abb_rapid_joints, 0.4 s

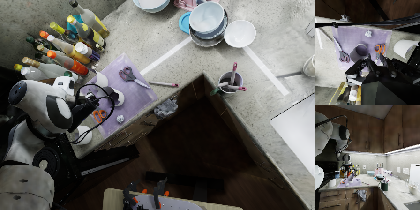R joints 10 18 19 -111 -9 130 -8, 546 287 146, 2 -1 -100, -68 73 -2, 38. Camera 450 -201 852, 14 26 -96, 3 -97 -26
MoveAbsJ [10.2,17.8,19.0,-111.3,-8.9,129.9,-8.1], vmax, fine, tool0;
g_MoveTo 38.3;

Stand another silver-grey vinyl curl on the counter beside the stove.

MoveAbsJ [6.2,26.0,19.0,-99.1,-9.7,124.7,-26.3], vmax, fine, tool0;
g_MoveTo 38.1;
